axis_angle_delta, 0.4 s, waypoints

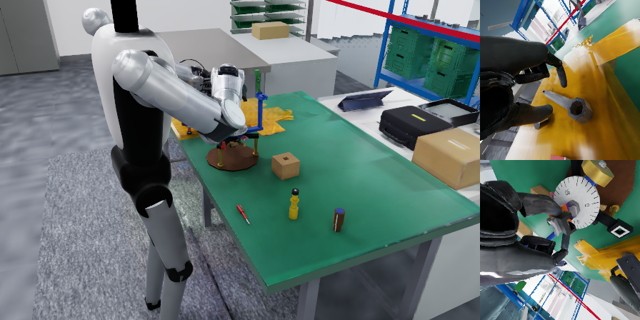R 383 41 194, 9 -5 -99, 64 77 2, 28, tips 70 133 65, 40 134 144, 26 99 68, 2 107 72, -20 113 68. L 502 341 52, 9 14 -99, -84 54 0, 41, tips 54 -121 96, 5 -137 150, -8 -97 68, -29 -99 69, -49 -97 67. Camera -161 -1176 768, 38 77 -51, 90 -44 0

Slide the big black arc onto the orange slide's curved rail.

right position: 0.6 -0.7 0.2; rotation: 0.64 0.72 -0.28 1.3; gripper: 0.0; thumb: 0.0 0.0 0.0; index: 0.0 0.0 0.0; middle: 0.0 0.0 0.0; ring: 0.0 0.0 0.0
left position: 0.0 0.0 0.0; rotation: -0.61 0.18 0.77 0.1; gripper: 4.4; thumb: 0.0 0.0 0.0; index: 0.0 0.1 0.0; little: 0.0 0.0 0.0
